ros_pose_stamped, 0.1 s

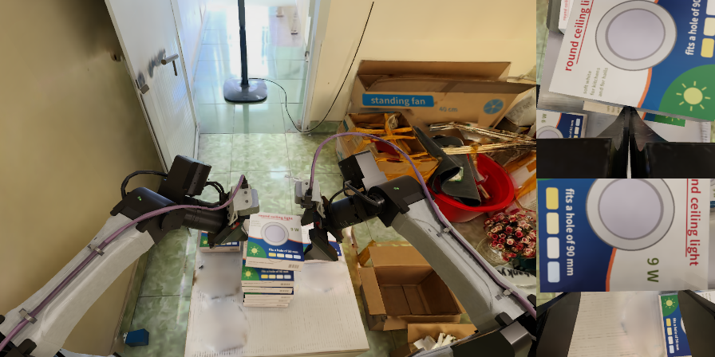R 263 -81 260, 0 80 -60, 100 -5 -6, 86. L 264 57 269, 12 -80 -58, -99 -14 -1, 0. Camera -60 16 835, 66 -2 -75, -1 -100 2
right_pose: {position: {x: 0.2626, y: -0.0811, z: 0.2597}, orientation: {x: -0.655, y: -0.608, z: -0.307, w: 0.329}}
right_gripper: {position: 0.0861}
left_pose: {position: {x: 0.2637, y: 0.0565, z: 0.2694}, orientation: {x: 0.668, y: -0.587, z: 0.348, w: 0.295}}
left_gripper: {position: 0.0000}

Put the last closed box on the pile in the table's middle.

right_pose: {position: {x: 0.2619, y: -0.0486, z: 0.2828}, orientation: {x: -0.605, y: -0.620, z: -0.371, w: 0.333}}
right_gripper: {position: 0.0870}
left_pose: {position: {x: 0.2460, y: 0.0568, z: 0.2811}, orientation: {x: 0.633, y: -0.598, z: 0.365, w: 0.330}}
